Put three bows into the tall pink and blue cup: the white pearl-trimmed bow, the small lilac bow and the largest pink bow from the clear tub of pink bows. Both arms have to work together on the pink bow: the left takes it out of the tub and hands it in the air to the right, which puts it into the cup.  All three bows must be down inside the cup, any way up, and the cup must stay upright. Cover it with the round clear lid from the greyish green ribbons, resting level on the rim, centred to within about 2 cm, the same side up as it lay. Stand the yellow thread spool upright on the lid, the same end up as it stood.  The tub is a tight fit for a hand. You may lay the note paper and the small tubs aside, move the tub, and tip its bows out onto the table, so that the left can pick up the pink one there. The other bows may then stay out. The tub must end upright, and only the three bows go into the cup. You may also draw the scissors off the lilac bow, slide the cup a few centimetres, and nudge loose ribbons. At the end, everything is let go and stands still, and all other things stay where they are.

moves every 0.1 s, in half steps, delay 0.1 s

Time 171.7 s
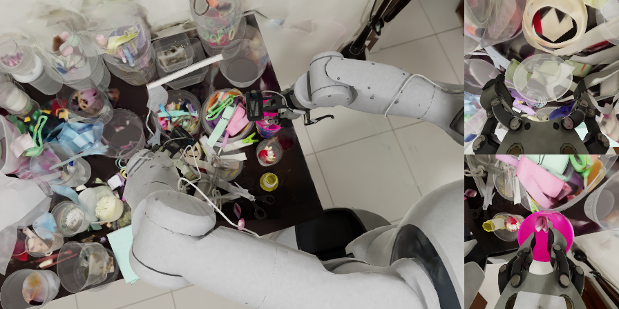C578 R529726324459591497493500600023e630663304 L457754295498597524575518437120e483625246

L497510498
L500508497
L500504500500500500474
L500500500500500500474
L500500500500500500483
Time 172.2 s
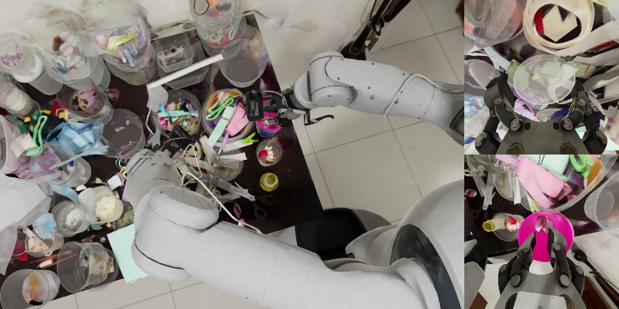C578 R529726324459591497493500600023e630663304 L456756295497597525575518437110e483626248

L500500500500500500487
L500500500500500500487
L500500500500500500487
R513472503 L501488498
R526442502 L500476497
R541428512502504504505 L499446489
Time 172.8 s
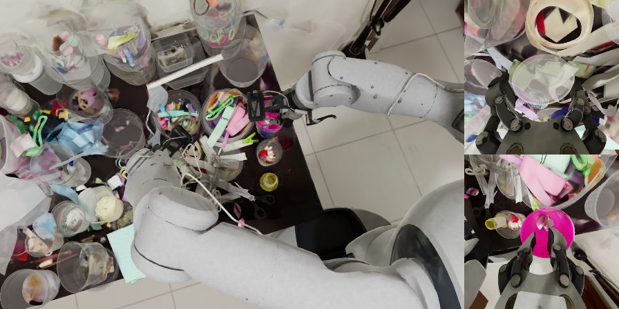C578 R530723323460592496493501600023e633663306 L456754296497597525575519437108e483624247

R553432516502508504505 L500422480
R585448524503516510524 L520402477484502501490
R609458533503524515521 L538394476470504500490
R628470537503530515534e653516527 L556382483459506501490
R628472537503532515523e653506514 L564380476448508503490
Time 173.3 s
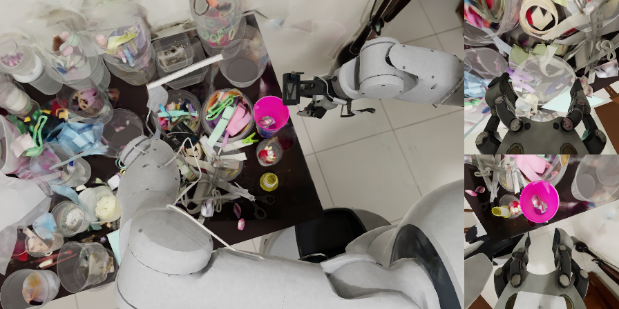C578 R549708327452588504507499600051e655666313 L461733288497600507574507433108e484609239

R630472537505530514534 L573386483450512502490e550422550
R630474534503530515523 L571396486456514502490e554434551
R627472534503530515533 L579418505468520496490
R627474534503530515522 L581434526480524493490
R602480528503524512522 L587460544497528488490
